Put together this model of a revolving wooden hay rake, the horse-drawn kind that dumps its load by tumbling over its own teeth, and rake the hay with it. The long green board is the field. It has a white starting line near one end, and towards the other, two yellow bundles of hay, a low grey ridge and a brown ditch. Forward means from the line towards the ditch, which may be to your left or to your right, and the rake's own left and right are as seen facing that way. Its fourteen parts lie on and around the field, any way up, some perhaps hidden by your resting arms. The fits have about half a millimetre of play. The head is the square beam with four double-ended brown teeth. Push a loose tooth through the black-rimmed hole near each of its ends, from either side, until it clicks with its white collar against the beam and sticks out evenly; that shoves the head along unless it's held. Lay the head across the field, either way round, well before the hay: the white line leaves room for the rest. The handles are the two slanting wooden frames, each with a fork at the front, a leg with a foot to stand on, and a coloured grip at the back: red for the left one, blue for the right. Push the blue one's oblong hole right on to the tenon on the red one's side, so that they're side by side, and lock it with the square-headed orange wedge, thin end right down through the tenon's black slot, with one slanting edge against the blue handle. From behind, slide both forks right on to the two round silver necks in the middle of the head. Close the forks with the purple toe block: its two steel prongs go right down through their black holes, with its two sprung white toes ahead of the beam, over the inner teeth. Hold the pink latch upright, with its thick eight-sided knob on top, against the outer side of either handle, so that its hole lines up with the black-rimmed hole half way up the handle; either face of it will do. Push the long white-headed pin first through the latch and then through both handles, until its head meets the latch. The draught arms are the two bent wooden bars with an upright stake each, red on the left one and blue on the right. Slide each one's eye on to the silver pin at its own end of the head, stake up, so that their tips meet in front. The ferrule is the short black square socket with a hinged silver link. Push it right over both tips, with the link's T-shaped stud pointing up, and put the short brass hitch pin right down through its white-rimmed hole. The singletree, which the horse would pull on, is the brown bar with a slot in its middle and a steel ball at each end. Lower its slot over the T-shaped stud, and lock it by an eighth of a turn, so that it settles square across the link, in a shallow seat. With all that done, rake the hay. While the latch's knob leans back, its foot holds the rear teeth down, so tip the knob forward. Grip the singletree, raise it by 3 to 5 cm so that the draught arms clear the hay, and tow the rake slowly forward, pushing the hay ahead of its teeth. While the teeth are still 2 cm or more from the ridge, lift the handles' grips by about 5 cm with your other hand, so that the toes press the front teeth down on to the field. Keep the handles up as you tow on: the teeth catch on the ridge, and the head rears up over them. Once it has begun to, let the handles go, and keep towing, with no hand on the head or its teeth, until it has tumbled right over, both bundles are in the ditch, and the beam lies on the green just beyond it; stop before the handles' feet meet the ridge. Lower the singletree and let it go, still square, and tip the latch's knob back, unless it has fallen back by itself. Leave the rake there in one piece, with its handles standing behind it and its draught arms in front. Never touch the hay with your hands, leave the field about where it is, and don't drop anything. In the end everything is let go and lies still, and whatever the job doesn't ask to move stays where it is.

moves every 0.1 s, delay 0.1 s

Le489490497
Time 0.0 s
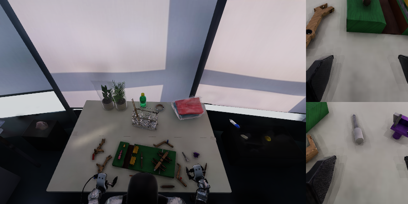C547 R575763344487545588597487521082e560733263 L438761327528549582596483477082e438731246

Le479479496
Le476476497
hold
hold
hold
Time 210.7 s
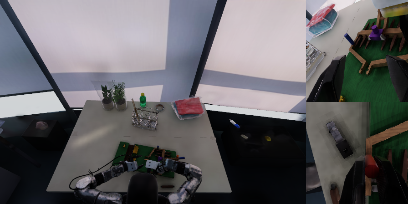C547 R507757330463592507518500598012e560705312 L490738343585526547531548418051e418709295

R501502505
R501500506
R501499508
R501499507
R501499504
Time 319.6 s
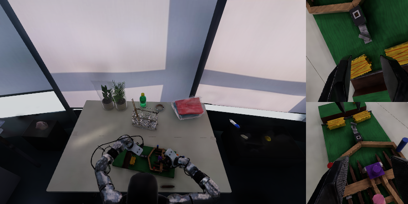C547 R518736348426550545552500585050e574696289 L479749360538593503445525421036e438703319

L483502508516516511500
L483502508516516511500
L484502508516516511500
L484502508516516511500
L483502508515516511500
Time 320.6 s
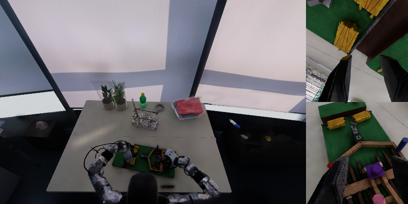C547 R518736348426550545552500585050e574696289 L465752365518593533409529469036e431700314

L481500508514516512500
L481500508514516512500
L481500508514516512500
L483501507512515511500
L484501506510513510500
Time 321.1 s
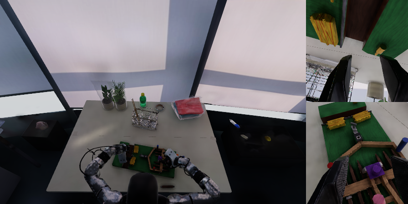C547 R518736348426550545552500585050e574696289 L457752369514587548402518497036e428698311

L486501505508511509500
L490500503506506506500
L491500503505505505500
L491500504505506505500
L490499505506507506500
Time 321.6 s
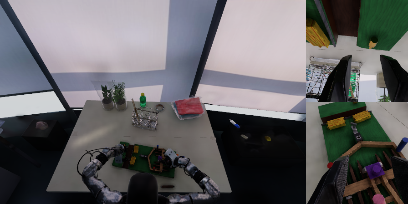C547 R518736348426550545552500585050e574696289 L453752370514583554401509512036e426698309

L489499504506507507500
L491499504505505505500
L494500503503503503500
L496501502
L496500501
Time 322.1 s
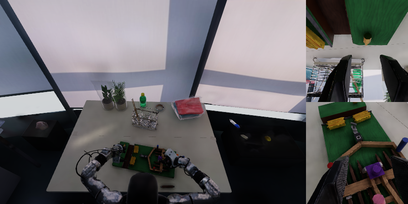C547 R518736348426550545552500585050e574696289 L451751371514580558402502521036e425697308

L496500501
L496500501
L497500501
hold
hold
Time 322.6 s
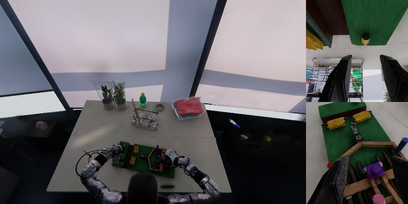C547 R518736348426550545552500585050e574696289 L451752371514580558402502521036e425698308

hold
L501512507
L502525513501500501500
L502527517
L499522516
L498511510
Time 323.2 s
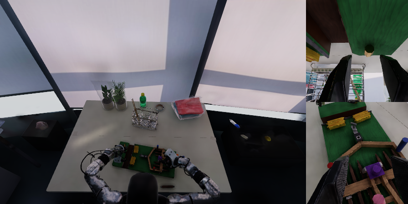C547 R518736348426550545552500585050e574696289 L452759375514580559402501521036e428702311

L498506504
L499502501500500501464
L500501500499500500464
L501501500499500500478
L501501499499501500489
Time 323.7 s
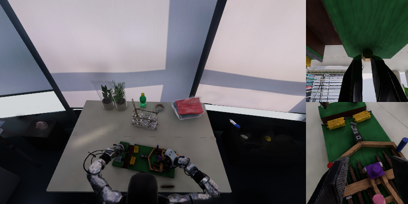C547 R518736348426550545552500585050e574696289 L451761377513579560402501520011e430703313

L501501499499501500490
L501501499500501500490
L503490498498496496490
L506479497497492492490
L509478496496487487490
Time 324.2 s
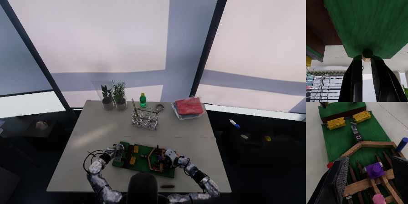C547 R518736348426550545552500585050e574696289 L451760376513580558402502519011e430703313

L513483497497485483490
L516489496496484482490
L516491496495483481490
L517491497494483481490
L516491497494483481490
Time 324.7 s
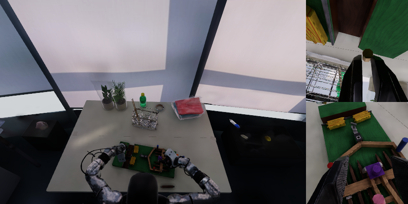C547 R518736348426550545552500585050e574696289 L456755374517582555403523496011e428702312

L517491497494484481490
L519491496493484481490
L519490497493484481490
L520490497493484481490
L520490497493484481490
